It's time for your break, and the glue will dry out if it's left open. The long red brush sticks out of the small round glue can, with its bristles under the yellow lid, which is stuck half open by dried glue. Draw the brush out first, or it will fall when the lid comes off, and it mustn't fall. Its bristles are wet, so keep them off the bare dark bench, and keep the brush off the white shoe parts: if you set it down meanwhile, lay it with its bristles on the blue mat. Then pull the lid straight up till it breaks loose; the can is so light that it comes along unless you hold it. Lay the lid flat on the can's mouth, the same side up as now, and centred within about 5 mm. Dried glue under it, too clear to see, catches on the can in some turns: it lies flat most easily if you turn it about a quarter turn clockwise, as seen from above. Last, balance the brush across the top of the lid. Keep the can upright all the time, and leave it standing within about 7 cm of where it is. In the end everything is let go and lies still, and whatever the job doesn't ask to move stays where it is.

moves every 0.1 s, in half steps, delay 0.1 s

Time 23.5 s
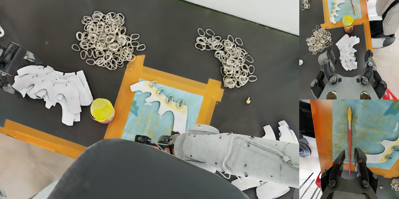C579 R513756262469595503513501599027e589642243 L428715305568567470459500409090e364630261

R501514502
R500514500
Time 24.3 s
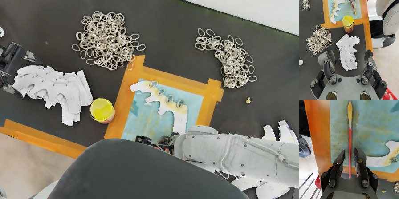C579 R513759262469595503513501599026e588645243 L428715305568567470459500409090e364630261

R500500500
hold
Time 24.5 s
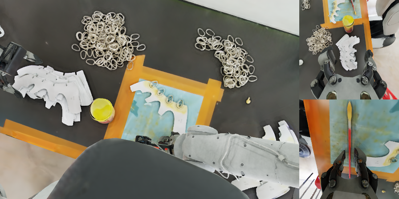C579 R513759262469595503513501599025e588645243 L428715305568567470459500409090e364630261

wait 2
R500500500500500500474
R500500500500500500474
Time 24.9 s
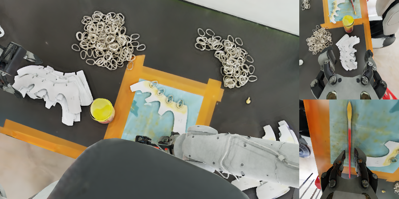C579 R513759262469595503513501599020e588645243 L428715305568567470459500409090e364630261

R500500500500500500486
hold
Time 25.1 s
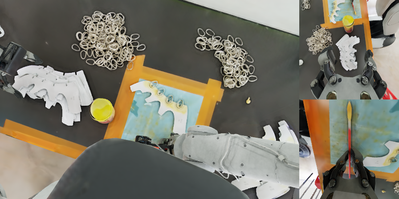C579 R513759262469595503513501599005e588645243 L428715305568567470459500409090e364630261

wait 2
R496488501
R493478505
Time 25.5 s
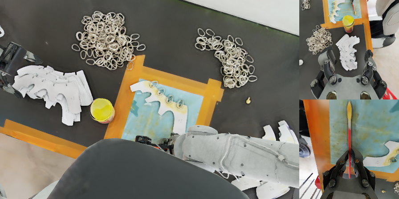C579 R513759262469595503513501599005e588645243 L428715305568567470459500409090e364630261

R480448516
R472426523
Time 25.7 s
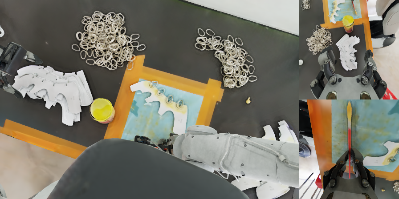C579 R512755262470595502514502599005e588642243 L428715305568567470459500409090e364630261

R447412536
R429412546
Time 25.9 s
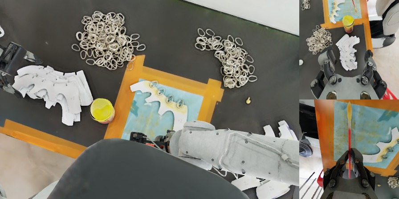C579 R509749264470595502514502599005e587639244 L428715305568567470459500409090e364630261

R414418556e458490530
R409426562e450502533
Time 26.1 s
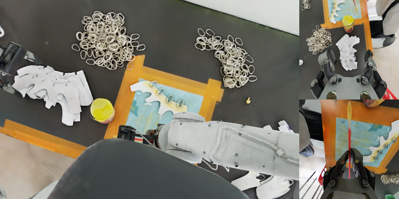C579 R502741268470595502513502599005e583637247 L428715305568567470459500409090e364630261

R399444563
R395458563
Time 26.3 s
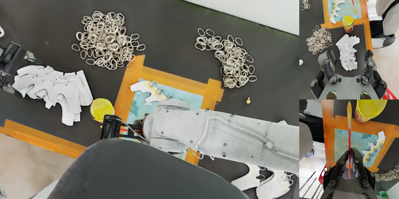C579 R493734274470595503513501599005e578637250 L428715305568567470459500409090e364630261

R400482561
R404498557e412538527
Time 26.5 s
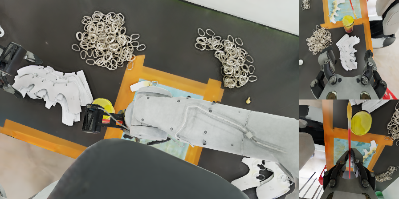C579 R480730282469595503513501599005e567639255 L428715305568567470459500409090e364630261

R425514546e428544517
R440522534
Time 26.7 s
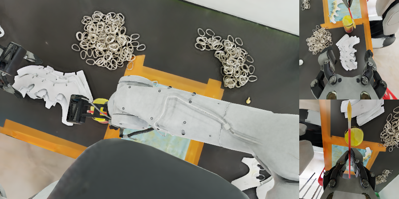C579 R474731286470595503513501599005e561641257 L428715305568567470459500409090e364630261

R467524520
R482520510
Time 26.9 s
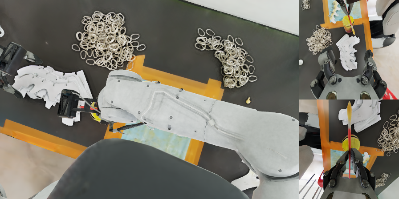C579 R469733288469595503513501599005e556644258 L428715305568567470459500409090e364630261

R493512505
R497504503e499512498
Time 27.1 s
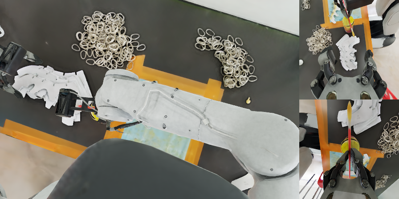C579 R468735289469595503513501599005e554646258 L428715305568567470459500409090e364630261

hold
hold
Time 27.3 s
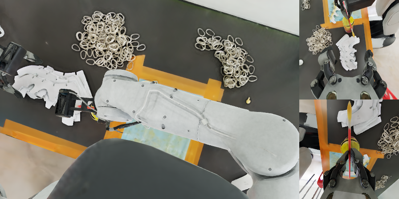C579 R467736289469595503513501599005e554647258 L428715305568567470459500409090e364630261

hold
hold
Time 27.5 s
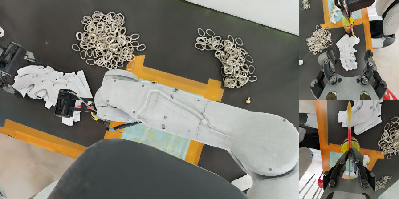C579 R467736289469595503513501599005e554647258 L428715305568567470459500409090e364630261

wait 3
R501502502
R501506504
R501510502
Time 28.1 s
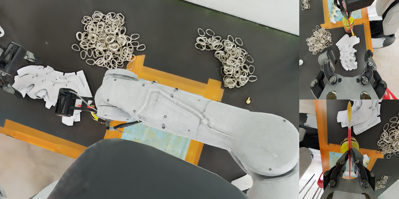C579 R468736290469595503513501599005e554647258 L428715305568567470459500409090e364630261

R500510500
R497508497
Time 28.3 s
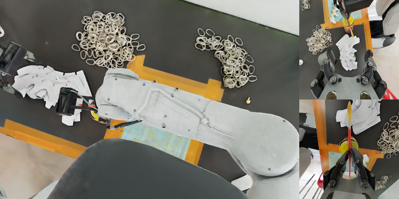C579 R468737290469595503513501599005e554648258 L428715305568567470459500409090e364630261

R497504497
hold
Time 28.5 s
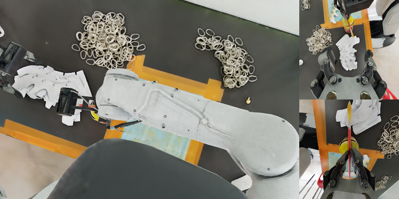C579 R468737290469595503513501599005e554648258 L428715305568567470459500409090e364630261

hold
hold
R497502499500500500518
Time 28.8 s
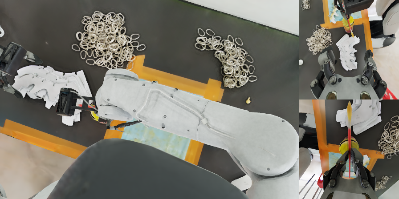C579 R468737290469595503513501599005e554648258 L428715305568567470459500409090e364630261

R497500499500500500518
R500500500500500500514
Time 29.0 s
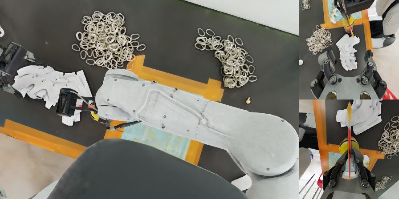C579 R467737290469595503513501599013e553648258 L428715305568567470459500409090e364630261

hold
hold
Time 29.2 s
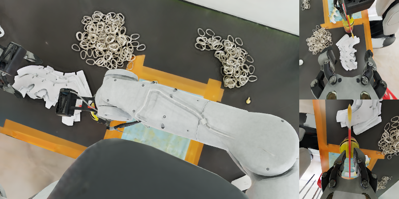C579 R467737290469595503513501599022e553648258 L428715305568567470459500409090e364630261

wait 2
R500488500
R500476500
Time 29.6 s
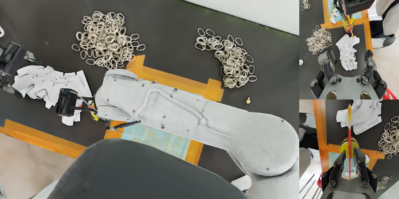C579 R467737290469595503513501599022e554648258 L428715305568567470459500409090e364630261

R508448504
R517426507
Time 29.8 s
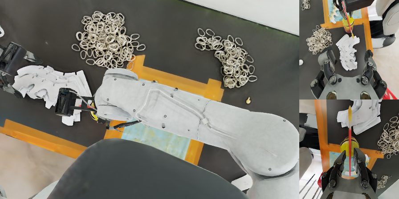C579 R468733289469595503513502599022e555645258 L428715305568567470459500409090e364630261

R559430522e560476489
R594448533e582486480
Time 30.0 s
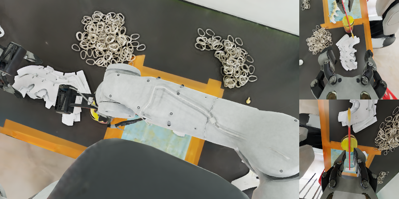C579 R470727290469595503513501599022e558643257 L428715305568567470459500409090e364630261

R609464538
R599468533
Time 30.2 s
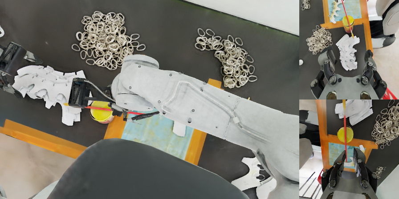C579 R483722295469595503513501599022e568641255 L428715305568567470459500409090e364630261

R581474526
R565478522
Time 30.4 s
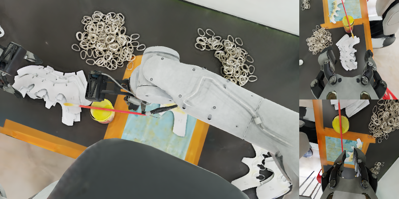C579 R490720297469595503513501599022e573640253 L428715305568567470459500409090e364630261

R541484513
R527488510
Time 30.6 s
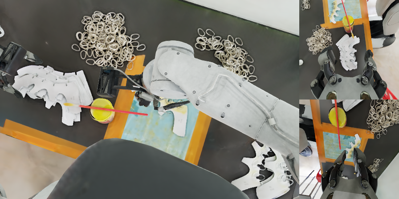C579 R497718299469595503513501599022e577638251 L428715305568567470459500409090e364630261

R510494503
R503496501e503508497
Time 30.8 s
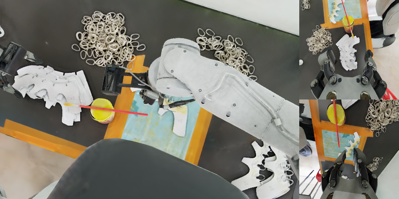C579 R498718299469595503513501599022e578638251 L428715305568567470459500409090e364630261

Re502508499
hold
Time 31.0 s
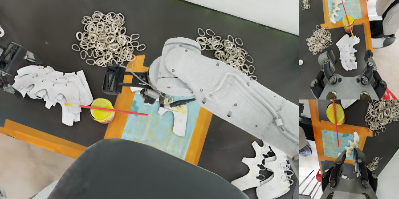C579 R498717300469595503513501599022e578638251 L428715305568567470459500409090e364630261

hold
hold
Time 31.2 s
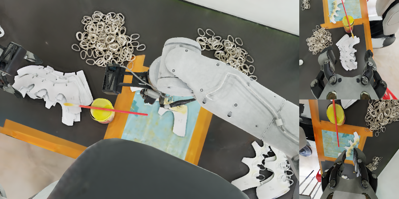C579 R498717300469595503513501599022e578639250 L428715305568567470459500409090e364630261

hold
hold
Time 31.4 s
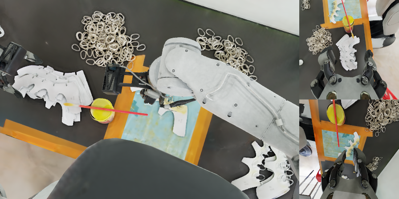C579 R498717300469595503513501599022e578639250 L428715305568567470459500409090e364630261

hold
hold
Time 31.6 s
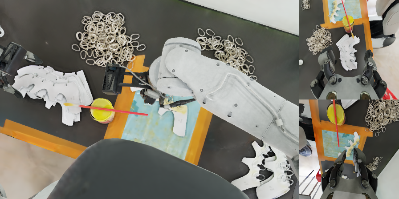C579 R498717300469595503513501599022e578639250 L428715305568567470459500409090e364630261

hold
hold
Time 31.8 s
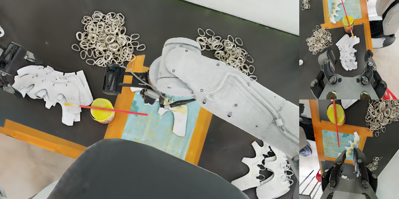C579 R498717300469595503513501599022e578639250 L428715305568567470459500409090e364630261

hold
hold
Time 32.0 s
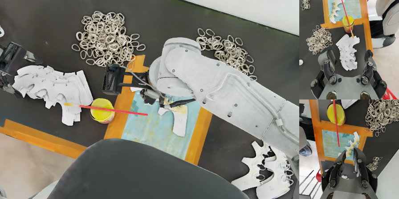C579 R498717300469595503513501599022e578639250 L428715305568567470459500409090e364630261

hold
hold
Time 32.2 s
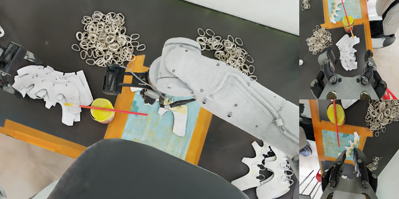C579 R498717300469595503513501599022e578639250 L428715305568567470459500409090e364630261

done
